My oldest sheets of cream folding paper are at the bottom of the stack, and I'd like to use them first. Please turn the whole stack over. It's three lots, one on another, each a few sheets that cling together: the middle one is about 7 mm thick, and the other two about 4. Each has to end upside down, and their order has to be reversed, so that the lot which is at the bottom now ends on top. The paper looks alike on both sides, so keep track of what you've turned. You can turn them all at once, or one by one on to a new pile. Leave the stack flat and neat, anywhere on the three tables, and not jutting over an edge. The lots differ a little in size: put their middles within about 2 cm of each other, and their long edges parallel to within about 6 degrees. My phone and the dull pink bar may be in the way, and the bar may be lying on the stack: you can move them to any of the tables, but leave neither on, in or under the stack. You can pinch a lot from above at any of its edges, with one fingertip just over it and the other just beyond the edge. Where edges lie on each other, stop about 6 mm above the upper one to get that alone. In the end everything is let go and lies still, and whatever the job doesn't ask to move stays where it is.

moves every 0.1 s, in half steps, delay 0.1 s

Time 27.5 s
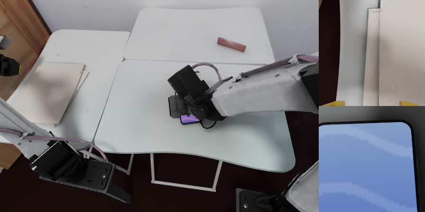C558 R517638339496583556600498509088 L360624368506586550599502486033

R493320519510508520491 L519574474493504491500
R502314514506514529491 L521560479496504493500
R511322503501520533488 L520542484496502493500
R512326499500520535492 L521530486496502493500
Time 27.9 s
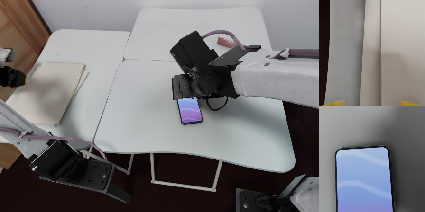C558 R520611339494583556600504503075 L360631366507587549599501484033

R511326495498520536488 L521522486496502493500
R513326494498520536492 L521520486496502493500
R512330492498520536489 L521522486496500493500
R514336490500520535492 L519522486496500493500
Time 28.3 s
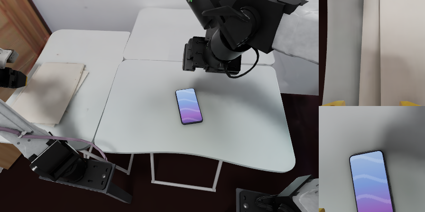C558 R524586338490585552598517492060 L361632366508587549599500484033

R510358491499518534491 L514514490496500495500
R507382494498516528495 L509506495
R501422496496510522500 L505504496
R498448499496508516500 L503504497
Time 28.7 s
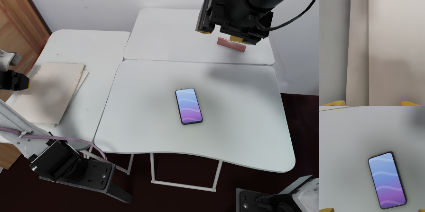C558 R527565336484583553594529484052 L363634365509587548599498484033

R497472497497504511500 L502500499
R495482497498504509500
R497490497497502505500
R497492497
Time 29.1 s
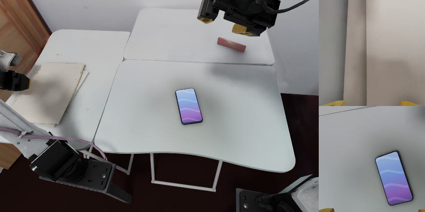C558 R527563336482583552593531482052 L363634365509587548599498484033

R498492499
R498492499
R498492499
R498496499
